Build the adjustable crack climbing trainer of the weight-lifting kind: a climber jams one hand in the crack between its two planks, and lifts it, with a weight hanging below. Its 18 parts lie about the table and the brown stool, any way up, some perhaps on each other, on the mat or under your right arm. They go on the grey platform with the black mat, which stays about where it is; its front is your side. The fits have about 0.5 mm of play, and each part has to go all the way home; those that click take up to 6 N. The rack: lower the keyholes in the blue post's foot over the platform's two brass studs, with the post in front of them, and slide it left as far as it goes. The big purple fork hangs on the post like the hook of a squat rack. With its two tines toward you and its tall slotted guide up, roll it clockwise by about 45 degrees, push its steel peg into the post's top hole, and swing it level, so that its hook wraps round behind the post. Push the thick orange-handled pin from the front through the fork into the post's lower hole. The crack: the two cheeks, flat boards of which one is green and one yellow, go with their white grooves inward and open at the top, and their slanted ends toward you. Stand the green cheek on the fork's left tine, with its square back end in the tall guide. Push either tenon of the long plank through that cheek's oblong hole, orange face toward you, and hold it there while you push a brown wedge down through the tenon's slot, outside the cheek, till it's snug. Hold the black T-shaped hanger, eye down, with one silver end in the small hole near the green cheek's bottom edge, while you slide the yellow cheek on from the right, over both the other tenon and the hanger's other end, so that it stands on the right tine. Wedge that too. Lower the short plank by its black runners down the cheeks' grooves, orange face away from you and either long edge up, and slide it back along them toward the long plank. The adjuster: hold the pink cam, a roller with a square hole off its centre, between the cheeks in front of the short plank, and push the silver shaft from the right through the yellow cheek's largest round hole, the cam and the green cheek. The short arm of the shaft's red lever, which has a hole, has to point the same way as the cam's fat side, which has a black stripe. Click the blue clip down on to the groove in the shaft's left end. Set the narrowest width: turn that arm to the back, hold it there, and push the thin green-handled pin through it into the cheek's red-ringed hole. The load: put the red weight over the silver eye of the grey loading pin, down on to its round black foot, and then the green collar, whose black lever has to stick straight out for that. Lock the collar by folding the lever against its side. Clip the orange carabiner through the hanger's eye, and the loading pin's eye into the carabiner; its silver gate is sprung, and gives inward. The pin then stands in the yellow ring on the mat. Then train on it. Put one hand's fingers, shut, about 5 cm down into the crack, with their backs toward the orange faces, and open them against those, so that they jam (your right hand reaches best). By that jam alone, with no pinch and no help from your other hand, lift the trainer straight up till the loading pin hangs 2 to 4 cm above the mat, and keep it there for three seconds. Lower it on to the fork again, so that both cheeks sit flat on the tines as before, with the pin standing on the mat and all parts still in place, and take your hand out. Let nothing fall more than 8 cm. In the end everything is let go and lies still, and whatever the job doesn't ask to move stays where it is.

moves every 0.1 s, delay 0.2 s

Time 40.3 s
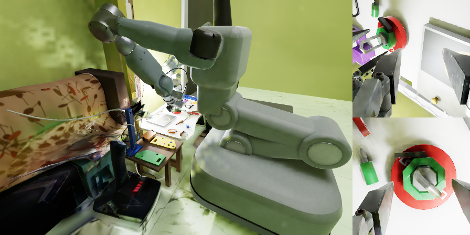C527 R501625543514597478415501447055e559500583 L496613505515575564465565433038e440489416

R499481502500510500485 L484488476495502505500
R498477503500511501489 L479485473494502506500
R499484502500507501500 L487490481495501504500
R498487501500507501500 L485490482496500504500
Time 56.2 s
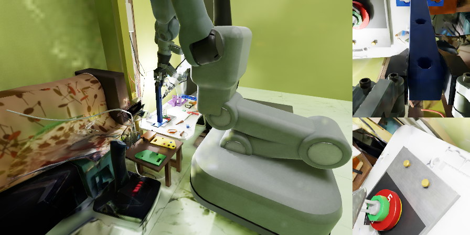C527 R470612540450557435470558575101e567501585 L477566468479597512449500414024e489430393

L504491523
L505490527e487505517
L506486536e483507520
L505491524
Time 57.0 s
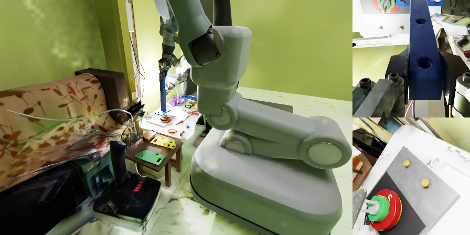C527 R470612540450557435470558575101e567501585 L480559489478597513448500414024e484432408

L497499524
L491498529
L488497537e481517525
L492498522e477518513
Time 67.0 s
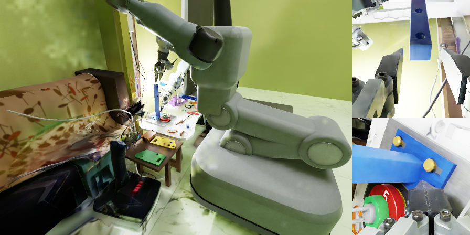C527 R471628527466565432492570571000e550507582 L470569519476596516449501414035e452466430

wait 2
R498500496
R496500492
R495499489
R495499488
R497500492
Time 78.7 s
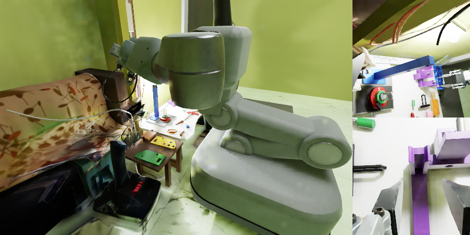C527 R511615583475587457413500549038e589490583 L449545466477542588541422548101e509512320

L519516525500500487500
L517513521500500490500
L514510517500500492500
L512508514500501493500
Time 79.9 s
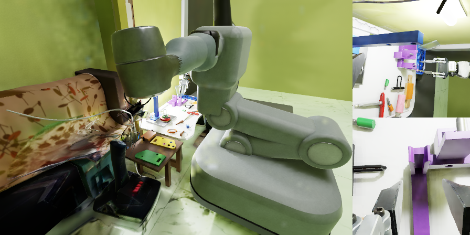C527 R511615583475587457413500549038e589490583 L460554483489546588516413547101e487510327

L502502502
hold
hold
hold
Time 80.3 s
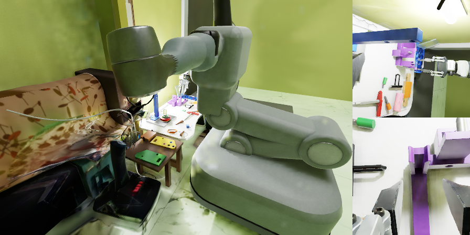C527 R511615583475587457413500549038e589490583 L461555484490546588515413547101e485510328

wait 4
R499505496
R497510493501500500500
R496521487
R493528484
R495526484
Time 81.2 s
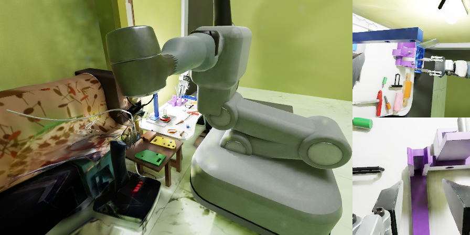C527 R510618581474587458413499550038e587491583 L462555484490546588515413547101e485510329

R497521488
R497514493
R499509495
R499504498500500499463
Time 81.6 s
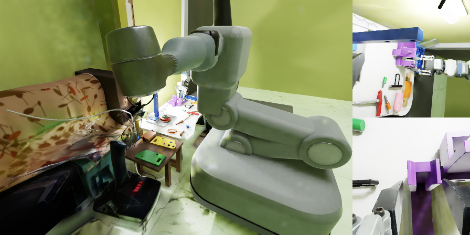C527 R508627576475587457413499549038e581493584 L462555484490546588515413547101e485510329

R499502499500500499463
R500500500500500500474
R500500500500500500479
R500500500500500500479
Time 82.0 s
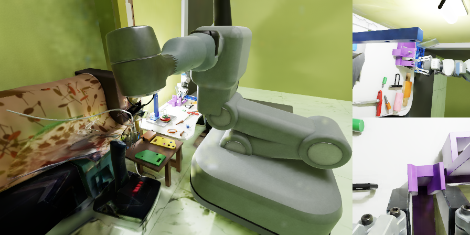C527 R507628575475587457413500549022e579494584 L462555484490546588515413547101e485510329

R500501500500500500479
R500497500
R500492500
R500482500
R499475500
R510477494497506499490
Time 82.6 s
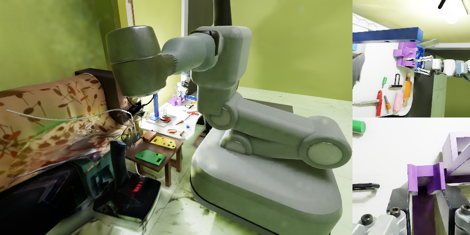C527 R508625575476587457413500549022e583493584 L462555484490546588515413547101e485510329

R522481487493513498490
R519490488494510499490e541510494
R512488485493510500490e541515492
R511483483492514499490
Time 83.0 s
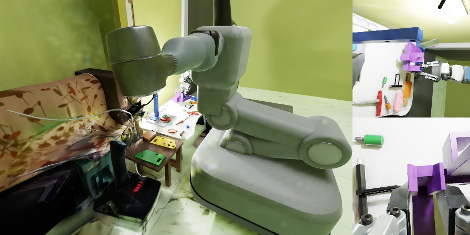C527 R513619573473585456419505558022e596494581 L462555484490546588515413547101e485510329

R512482477490516498490
R505480473490516499490
R495478471490516501490
R488474471490517503490e531542468
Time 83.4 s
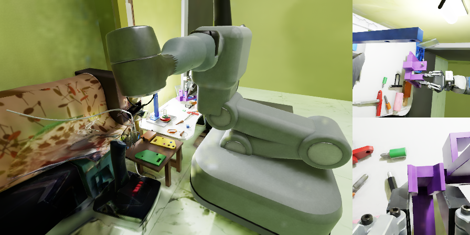C527 R521614567468582453433515573022e617507574 L462555484490546588515413547101e485510329

R491476474492515500490e521515478
R493481470491515498490
R489481468490516498490
R487480467491516499490
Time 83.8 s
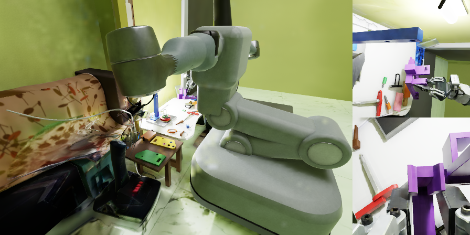C527 R518606556456575451453527584022e633529561 L462555484490546588515413547101e485510329

R492488479495508500490e508494494
R492488478495507499490e506473505
R489487476493513497490
R494490477495508498490
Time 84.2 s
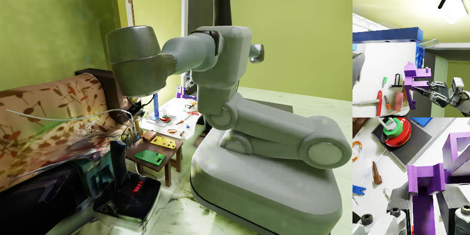C527 R513599546447571453470537588022e638532554 L462555484490546588515413547101e485510329

R494491477496507498490
R487487474493512498490e501480504
R491490475494508499490
R489491476495507499490
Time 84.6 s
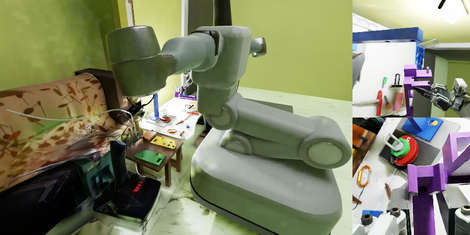C527 R509595538441568456487546588022e640523556 L462555484490546588515413547101e485510329

R483487474494511499490e495492507
R485487472494508499490e493487510
R485489473495507498490
R480489474494510498490
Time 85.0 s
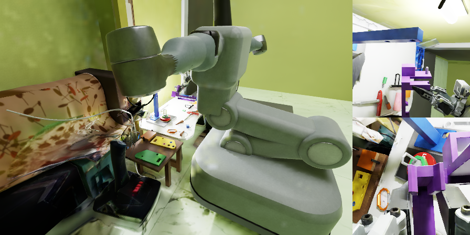C527 R503591529436565459501553585022e639520557 L462555484490546588515413547101e485510329

R479487469494509499490
R479488470494508499490e471482527
R477489470494508499490e461478532
R477490470495508499490
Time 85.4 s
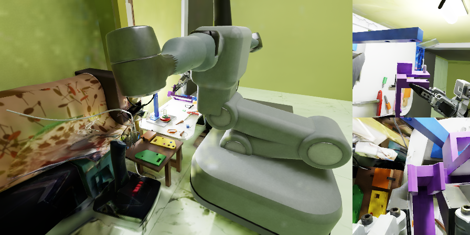C527 R494586520432564464515560578022e632515564 L462555484490546588515413547101e485510329

R487494479497504499490
R486494479497503499490
R478492479496507499490
R478491474496505499490
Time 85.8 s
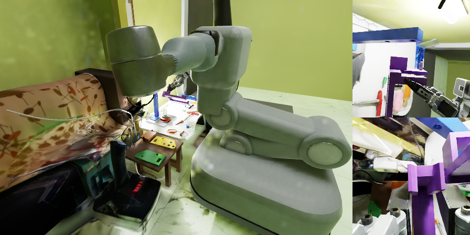C527 R486583511429563468525565572022e615507575 L462555484490546588515413547101e485510329

R485494481497503499490
R486496485498503500490
R486496486498503500490
R488495485498502500490
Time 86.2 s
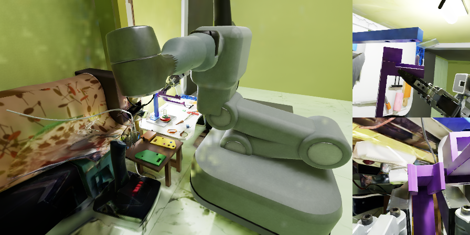C527 R478580504427562471532568566022e595499583 L462555484490546588515413547101e485510329

R489496489
R491497491499501500490
R493497494499502500490
R494497494
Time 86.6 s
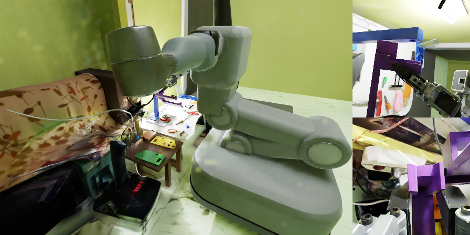C527 R473579499426562472535570563022e583497584 L462555484490546588515413547101e485510329

R495498494499501500490
R495498494
R494498495e492506501
R494498495499501500490e493508501
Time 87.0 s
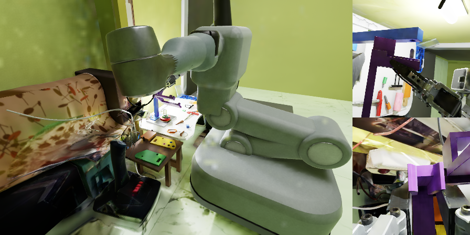C527 R471578498426562473537570561022e577496585 L462555484490546588515413547101e485510329

R496498497
R498499498
hold
hold
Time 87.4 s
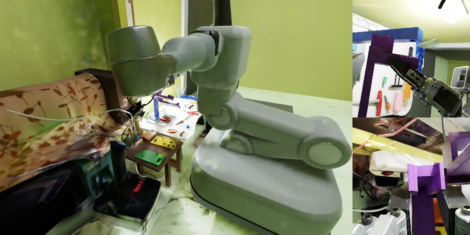C527 R470578497426562474538571560022e575498585 L462555484490546588515413547101e485510329

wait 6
R498499502
R495499504500499500490
R494499506
R495499507
R496499504
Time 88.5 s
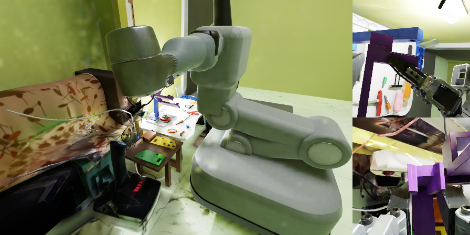C527 R469578497426562473537571561022e575498585 L462555484490546588515413547101e485510329

R496499503
R496499503e503507501
R496499503e504508501
R496500504
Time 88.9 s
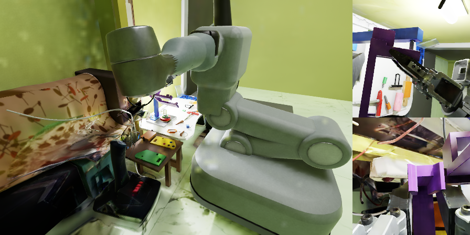C527 R467578498426562473537571561022e575498585 L462555484490546588515413547101e485510329

R497500503
R499501502
hold
hold
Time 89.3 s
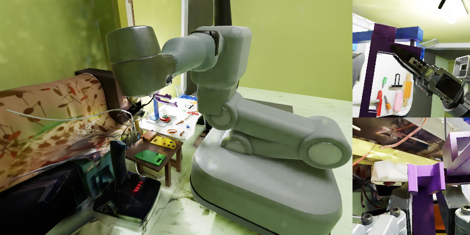C527 R466577499426561473536571560022e576500585 L462555484490546588515413547101e485510329

hold
R498501502
R496501503
R495501504
R494501505
R494501504
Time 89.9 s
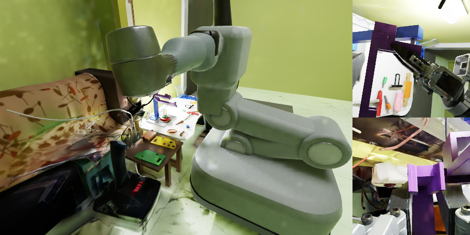C527 R465577499426561473536571560022e576500585 L462555484490546588515413547101e485510329

R493500504
R496505503507499495490e484500500
R499510501514499491490e467495498
R500511500516500490490
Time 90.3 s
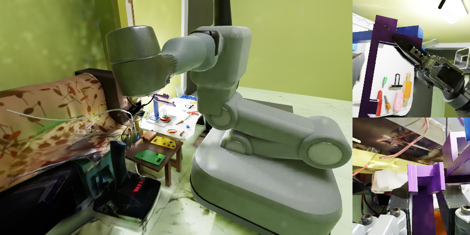C527 R462578501427563474537569562022e573499585 L462555484490546588515413547101e485510329

R501511501516500490490
R502511502516499490490
R502511503516500490490e455493486
R502510503515500491490e457499486
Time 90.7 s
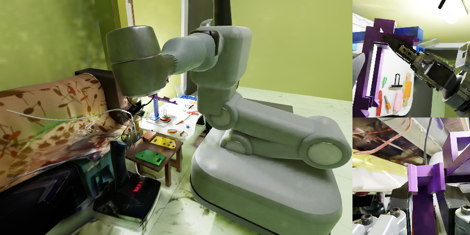C527 R463582502437577490545548575022e556495582 L462555484490546588515413547101e485510329

R502509503514500491490
R502508504513500492490
R502507504512500493490e469501485
R501505503508500495490e482508492
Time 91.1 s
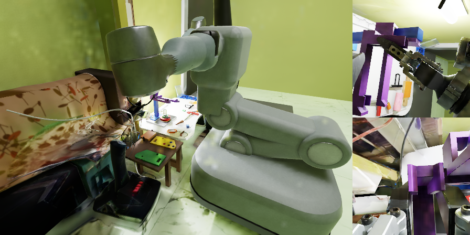C527 R464586503447585507550524583022e539492576 L462555484490546588515413547101e485510329

R501504502506500496490
R502505503508500495490
R501504502506500496490
R501503502505500497490
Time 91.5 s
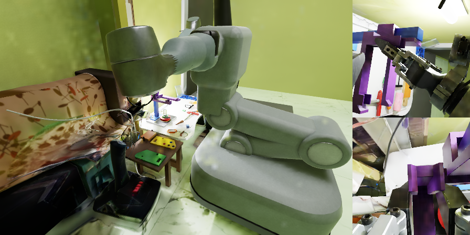C527 R464588504454587518551510585022e530492571 L462555484490546588515413547101e485510329

R502504502505500497490
R500503502503500498490
R499502502
hold
